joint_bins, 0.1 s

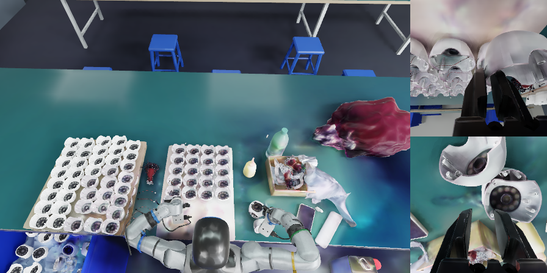R joints -71 -113 81 -29 -22 -28 39, 210 -250 90, 31 2 -95, 45 88 17, 26. L joints -44 79 -35 -35 40 -29 -80, 265 172 85, 50 8 -86, -13 99 2, 7. Camera -121 16 1184, 57 3 -82, 4 -100 -1

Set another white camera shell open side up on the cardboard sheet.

129 131 129 143 125 113 114 78 132 123 123 131 141 128 131 0
